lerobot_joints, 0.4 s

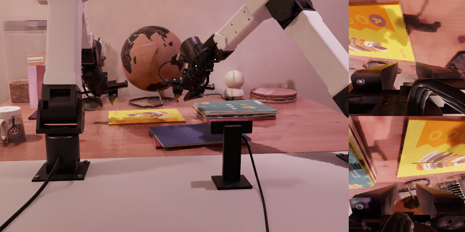R joints 35 133 95 -4 10 20, 511 27 60, 68 30 -67, -25 95 17, 31. L joints -1 112 60 9 11 -4, 487 262 53, 69 -20 -69, 10 98 -17, 30. Camera -699 153 296, 97 -8 -24, -9 -100 0
{"right_j1.pos": 34.9, "right_j2.pos": 132.7, "right_j3.pos": 95.5, "right_j4.pos": -4.1, "right_j5.pos": 9.6, "right_j6.pos": 20.3, "right_grip.pos": 35, "left_j1.pos": -1.4, "left_j2.pos": 111.8, "left_j3.pos": 60.2, "left_j4.pos": 8.7, "left_j5.pos": 10.8, "left_j6.pos": -3.7, "left_grip.pos": 34}

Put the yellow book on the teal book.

{"right_j1.pos": 34.6, "right_j2.pos": 135.6, "right_j3.pos": 93.2, "right_j4.pos": -0.7, "right_j5.pos": 8.6, "right_j6.pos": 20.2, "right_grip.pos": 34, "left_j1.pos": -1.6, "left_j2.pos": 115.7, "left_j3.pos": 59.2, "left_j4.pos": 14.0, "left_j5.pos": 10.4, "left_j6.pos": -3.8, "left_grip.pos": 33}
